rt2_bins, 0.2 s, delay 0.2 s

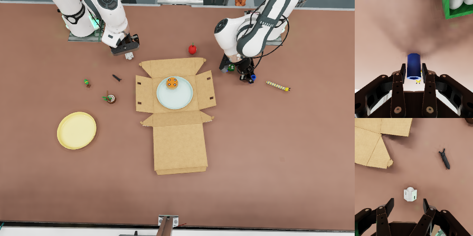R 188 -243 69, -15 -6 -99, 34 -94 1, 71. L 318 402 32, 23 60 -76, -94 35 0, 35. Camera 838 29 927, -32 -1 -95, -2 100 0

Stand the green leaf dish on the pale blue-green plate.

0 126 128 117 128 128 128 51 127 127 131 128 128 128 110
